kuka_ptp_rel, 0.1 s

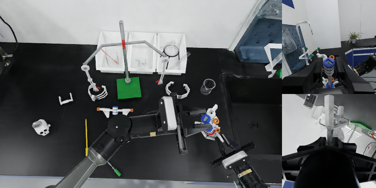R joints -30 91 -27 -61 -59 5, 358 -310 146, 91 36 -21, -42 81 -41, 8. L joints -38 116 -109 81 -45 -77, 346 -172 380, 13 -99 8, -98 -14 -14, 23. Camera 170 -13 839, 47 2 -88, 4 -100 0

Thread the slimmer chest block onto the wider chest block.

R: PTP_REL {A1 -0.02, A2 0.03, A3 0.00, A4 0.01, A5 0.00, A6 0.06}
R: GRIP(0.0)
L: PTP_REL {A1 -0.01, A2 0.17, A3 0.09, A4 -0.32, A5 -0.02, A6 0.42}
L: GRIP(0.0)
